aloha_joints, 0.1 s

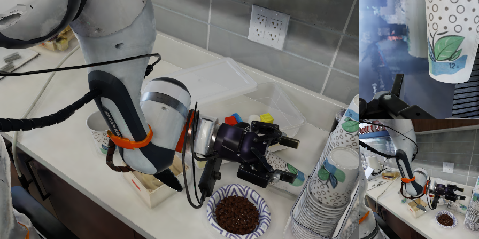R joints -32 9 19 -150 -121 100 158, 458 -305 249, 34 -94 -5, 94 34 -1, 87. Camera -32 -404 797, 56 45 -70, 63 -78 0
[-0.551, 0.161, 0.337, -2.623, -2.107, 1.750, 2.764, 1.00]

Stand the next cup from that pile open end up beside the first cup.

[-0.553, 0.181, 0.337, -2.597, -2.130, 1.777, 2.779, 1.00]
